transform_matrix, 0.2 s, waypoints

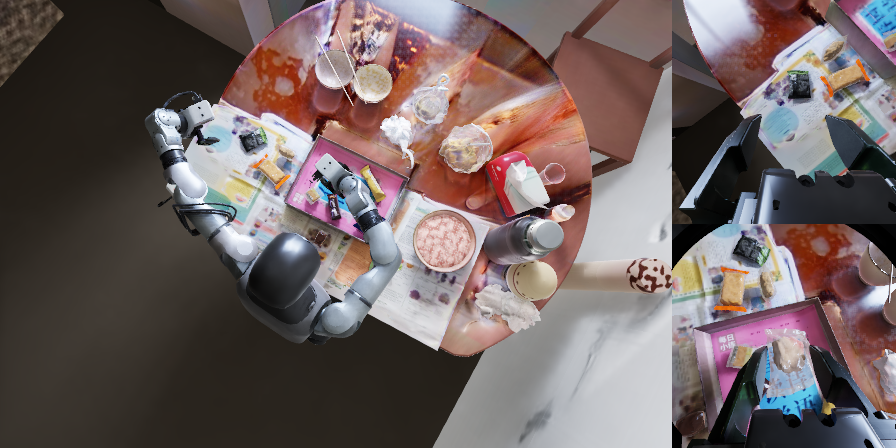R 326 104 101, 18 63 -76, 98 -18 8, 46. L 239 432 154, 46 -29 -84, -57 -82 -3, 72. Camera 87 -80 1320, 10 7 -99, 56 -83 0
right matrix: 0.091 0.980 0.180 0.326 0.758 -0.185 0.625 0.104 0.646 0.079 -0.759 0.101; gripper: 0.046
left matrix: 0.683 -0.569 0.458 0.239 -0.491 -0.822 -0.288 0.432 0.541 -0.028 -0.841 0.154; gripper: 0.072

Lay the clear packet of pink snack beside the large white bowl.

right matrix: 0.092 0.978 0.187 0.327 0.752 -0.191 0.631 0.106 0.653 0.082 -0.753 0.104; gripper: 0.041
left matrix: 0.683 -0.569 0.458 0.240 -0.491 -0.822 -0.288 0.432 0.541 -0.029 -0.841 0.154
